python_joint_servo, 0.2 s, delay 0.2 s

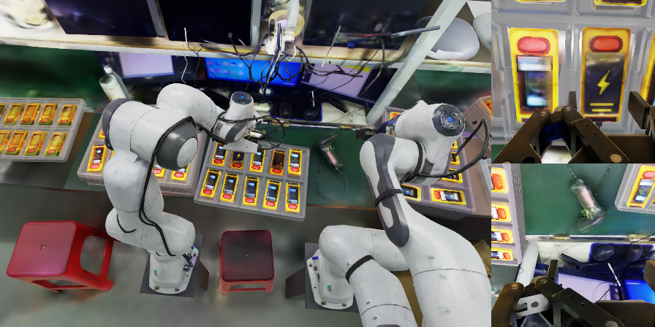R joints -3 -62 -7 -161 -3 126 -9, 346 -354 392, 45 1 -89, -2 100 0, 88. L joints -10 12 -16 -138 7 149 -29, 443 87 84, 0 0 -100, 5 100 0, 58. Camera -186 32 1152, 47 2 -88, 8 -100 2
right.servo_j([-0.049, -1.088, -0.127, -2.812, -0.051, 2.193, -0.151])
right.gripper.move(0.088)
left.servo_j([-0.174, 0.209, -0.283, -2.415, 0.122, 2.608, -0.513])
left.gripper.move(0.058)

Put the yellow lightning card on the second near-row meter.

left.servo_j([-0.171, 0.216, -0.274, -2.424, 0.126, 2.625, -0.507])
